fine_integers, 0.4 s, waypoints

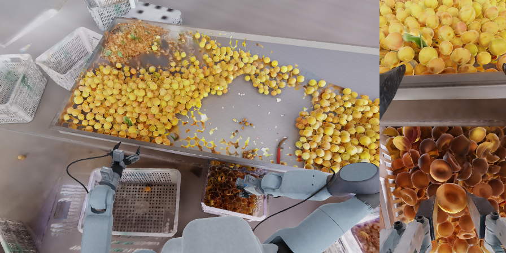R 315 -217 276, 16 34 -93, 90 -43 0, 33. L 539 323 522, 92 -27 -29, -29 -96 -2, 101. Camera 54 55 1492, 50 -3 -87, -9 -100 -1
31486,-21691,27555,-24508,-15494,-4710,3348,53854,32281,52237,23745,-3726,17682,10140

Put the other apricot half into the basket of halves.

31493,-21692,27537,-24386,-15522,-4779,5590,53854,32281,52237,23745,-3726,17682,10140
